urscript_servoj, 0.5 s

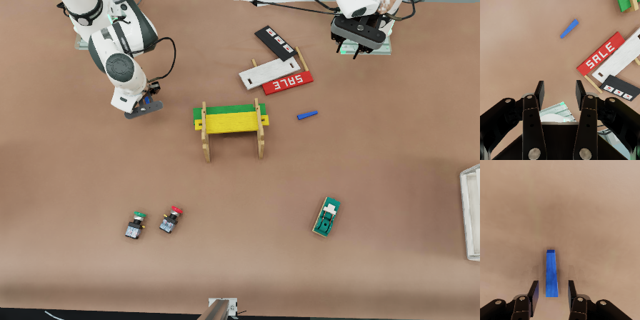R joints 33 13 1 -145 5 140 8, 293 -316 26, -31 -12 -94, 36 -93 0, 39. L joints -29 -35 -1 -151 -2 117 -5, 303 333 293, 0 0 -100, -44 -90 0, 46. Camera 891 38 1033, -34 -1 -94, -1 100 0
servoj([0.5696, 0.2315, 0.0186, -2.5295, 0.0819, 2.4371, 0.1374]) # right
rq_move(144) # right
servoj([-0.5101, -0.6077, -0.0260, -2.6353, -0.0434, 2.0368, -0.0871]) # left
rq_move(124) # left

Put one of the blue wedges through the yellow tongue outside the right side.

servoj([0.5653, 0.2709, 0.0238, -2.5104, 0.0977, 2.4464, 0.1245]) # right
rq_move(145) # right
rq_move(123) # left
